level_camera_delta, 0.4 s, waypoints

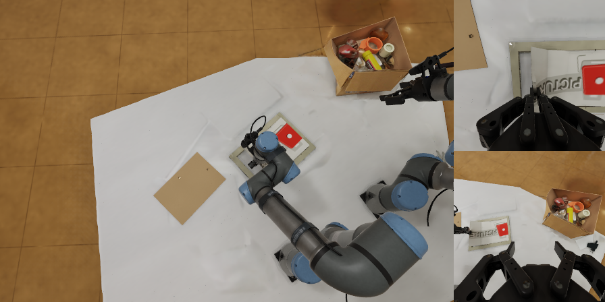R 577 841 450, -24 88 41, 85 -1 53, 88. L 135 1166 272, 0 100 0, 75 0 66, 9. Camera 1265, -1 96 27, 100 1 0

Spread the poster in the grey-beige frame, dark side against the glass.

L479538481500500500491
